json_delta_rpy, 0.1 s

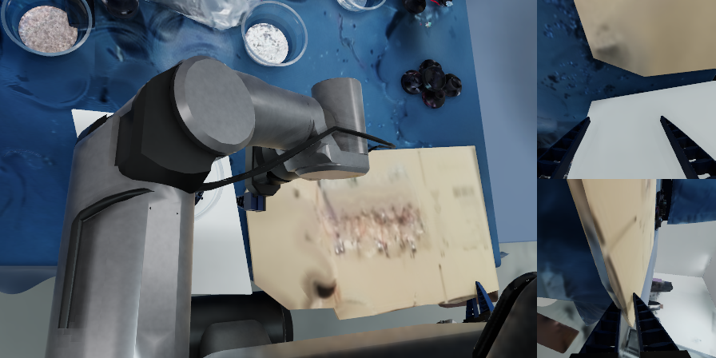R 52 -547 9, 89 -28 -37, 35 -11 93, 16. L 309 18 80, 2 24 -97, -100 6 0, 101. Camera 161 205 834, 16 -31 -94, -5 -95 31

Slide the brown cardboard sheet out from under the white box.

{"right": {"position": {"x": -0.4, "y": 0.2, "z": -1.5}, "rotation": {"roll": 0.4, "pitch": 0.4, "yaw": 0.0}, "grip": 0.39}, "left": {"position": {"x": -0.2, "y": -3.8, "z": 0.1}, "rotation": {"roll": -0.6, "pitch": 0.1, "yaw": 0.0}}}
